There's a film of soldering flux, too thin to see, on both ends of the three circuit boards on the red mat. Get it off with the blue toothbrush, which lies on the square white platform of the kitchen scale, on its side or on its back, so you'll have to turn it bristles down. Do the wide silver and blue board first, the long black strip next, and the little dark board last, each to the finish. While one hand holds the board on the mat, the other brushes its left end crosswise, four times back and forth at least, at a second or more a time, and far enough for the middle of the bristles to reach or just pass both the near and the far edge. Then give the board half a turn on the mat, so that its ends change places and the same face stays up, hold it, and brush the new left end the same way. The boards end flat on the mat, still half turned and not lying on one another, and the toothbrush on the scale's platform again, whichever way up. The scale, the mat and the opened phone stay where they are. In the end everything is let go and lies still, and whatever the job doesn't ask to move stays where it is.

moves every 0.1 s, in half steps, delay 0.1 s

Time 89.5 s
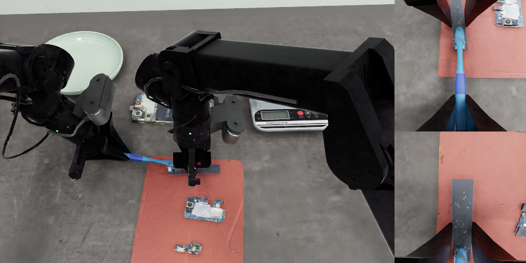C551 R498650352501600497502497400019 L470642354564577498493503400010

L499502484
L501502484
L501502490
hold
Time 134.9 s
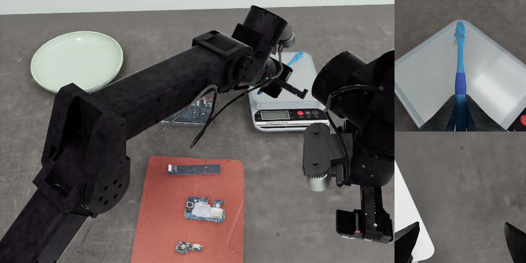C551 R552623319501600500521500598087 L539636398545568558576504435010

hold
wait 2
L500506500
L500512500
L498514500
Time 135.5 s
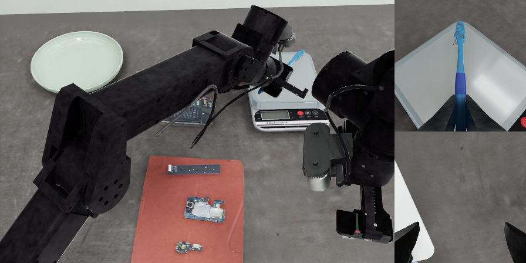C551 R552623319501600500521500598087 L540636399546568558576504435010

L498514500
L498514500
L498514500
L498512500
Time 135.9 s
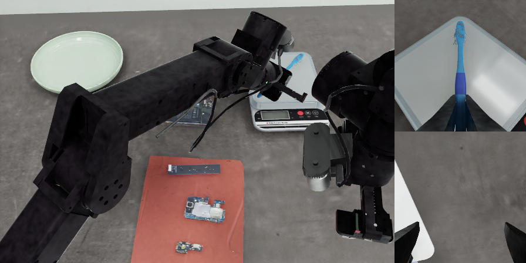C551 R552623319501600500521500598087 L540639398546568558576504435010

L498512500
L498514500
L496516498
L496518498
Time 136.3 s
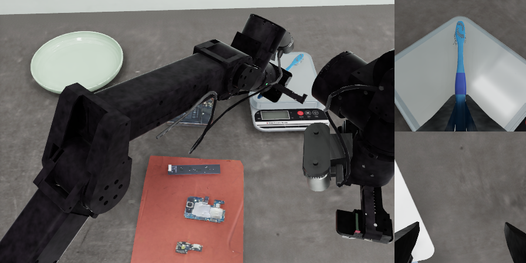C551 R552623319501600500521500598087 L540639399546567559576504435010

L494520495
L494522495
L495524494
L493526493494500503491
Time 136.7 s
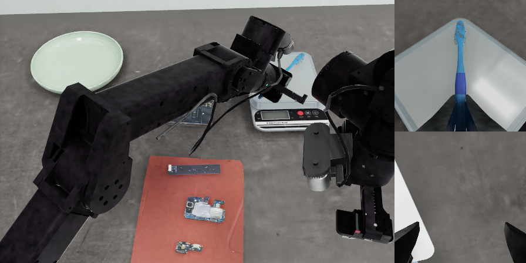C551 R552623319501600500521500598087 L540640399547565559576504435010

L493530493494500503491
L491532493494500505491
L500500500500500500491
hold
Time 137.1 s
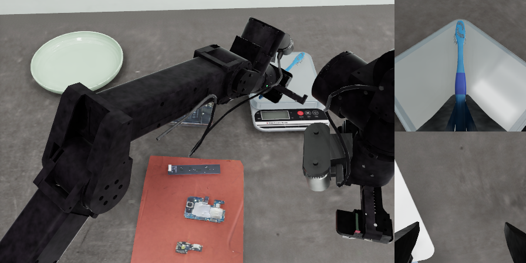C551 R552623319501600500521500598087 L541640400547564560576504436010

L498504500
L498504500
hold
L498502498
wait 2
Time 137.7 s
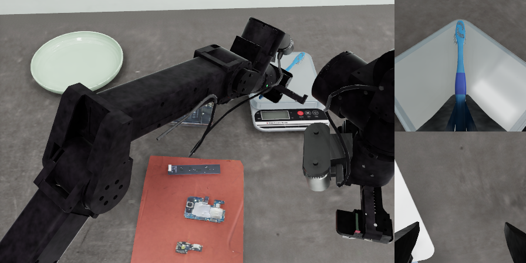C551 R552623319501600500521500598087 L541640400547564560576504436010

hold
hold
L500502500500500500521
L500502500500500500521
L500502500500500500515
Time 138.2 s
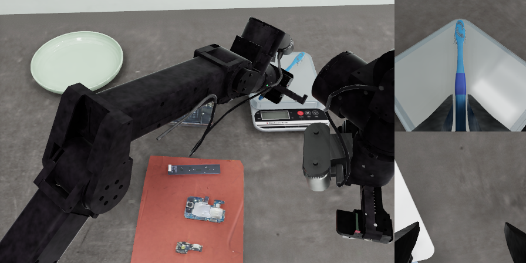C551 R552623319501600500521500598087 L541640400547565560576504436021

hold
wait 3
L498490498
L495482494
L491462489500500500521
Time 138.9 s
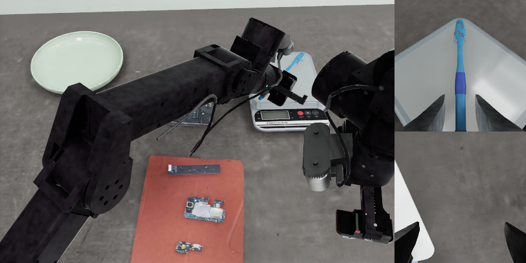C551 R552623319501600500521500598087 L540640399547565560576504436029

L487444485500500500521
L485426483502500498540
L486420479502500498539
L486426479502500498525
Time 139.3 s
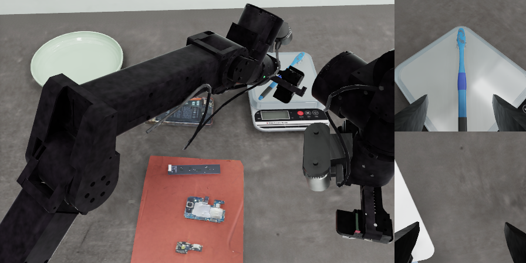C551 R552623319501600500521500598087 L538631397547565560576504436072

L486432477500500500507
L491456483
L497480490
L502490496
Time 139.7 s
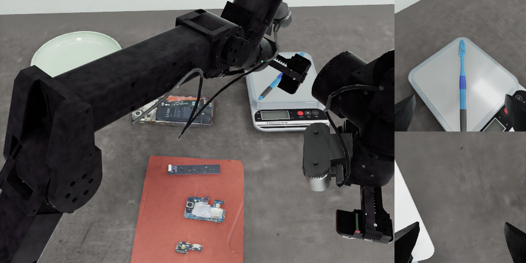C551 R552623319501600500521500598087 L535622394547565560576504436087

L502488496
L502488496
L502488498
L502488498
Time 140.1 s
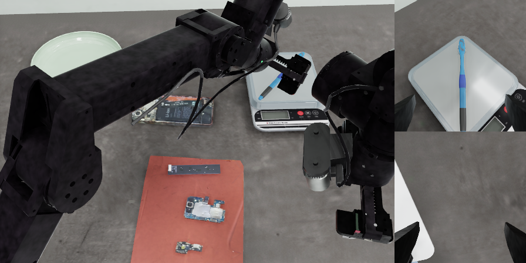C551 R552623319501600500521500598087 L535622394547566559576504436087

L502490498
L502492500
L500496500
hold
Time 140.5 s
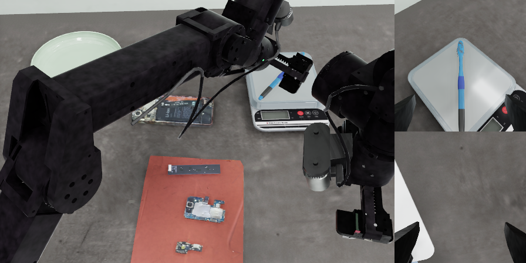C551 R552623319501600500521500598087 L536621393547565560576504435087

hold
hold
hold
hold
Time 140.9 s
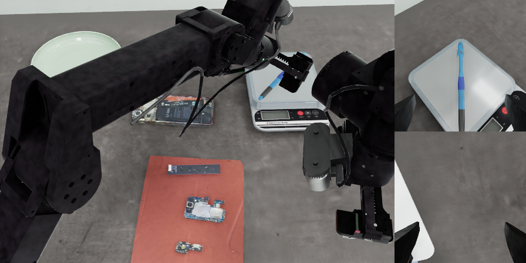C551 R552623319501600500521500598087 L536620393547565560576504435087

hold
hold
hold
hold
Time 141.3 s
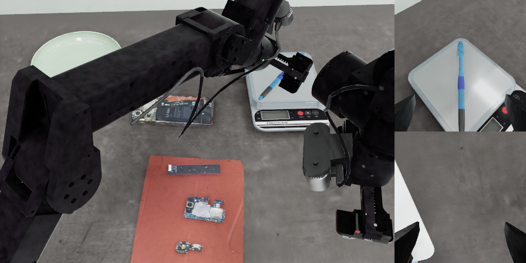C551 R552623319501600500521500598087 L536621393547565560576504435087

hold
hold
hold
hold
